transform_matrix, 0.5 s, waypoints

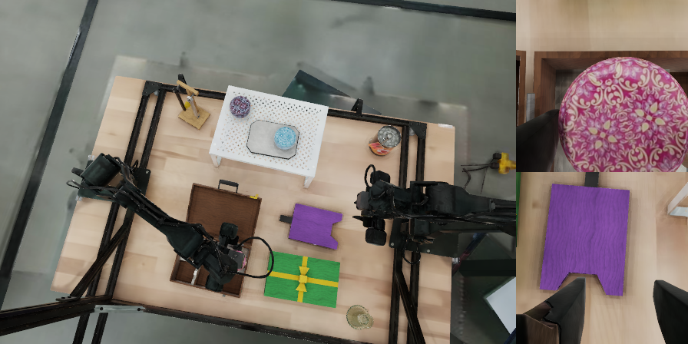R -1 -244 218, 0 46 -89, 100 0 0, 34. L -180 72 71, -4 -43 -90, -100 8 1, 61. Camera -198 -5 1147, 27 4 -96, 16 -99 0
right matrix: 0.004 1.000 0.001 -0.001 0.886 -0.004 0.464 -0.244 0.464 -0.001 -0.886 0.218; gripper: 0.034
left matrix: -0.068 -0.997 -0.040 -0.180 -0.898 0.078 -0.433 0.072 0.435 0.007 -0.900 0.071; gripper: 0.061

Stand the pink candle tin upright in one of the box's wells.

left matrix: -0.065 -0.997 -0.043 -0.179 -0.898 0.077 -0.433 0.072 0.435 0.010 -0.900 0.056; gripper: 0.050
